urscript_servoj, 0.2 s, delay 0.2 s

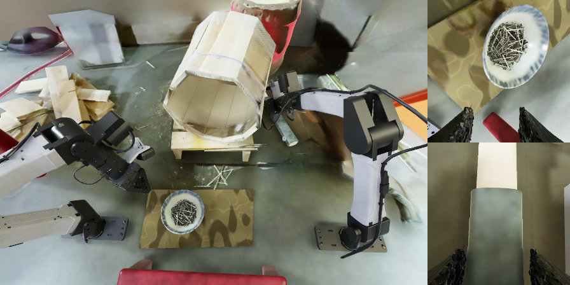R joints 20 130 90 -14 1 -2, 522 -213 21, 55 17 -82, 36 -93 5, 52. L joints -37 63 52 -71 31 -15, 92 221 162, -23 -48 -85, -35 -77 53, 37. Camera -85 4 732, 51 4 -86, 4 -100 -2
servoj([0.3480, 2.2680, 1.5648, -0.2528, 0.0172, -0.0433]) # right
rq_move(115) # right
servoj([-0.6483, 1.1068, 0.9133, -1.2435, 0.5434, -0.2648]) # left
rq_move(154) # left

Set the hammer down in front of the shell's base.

servoj([0.3526, 2.2838, 1.5459, -0.2216, 0.0252, -0.0427]) # right
rq_move(136) # right
rq_move(151) # left
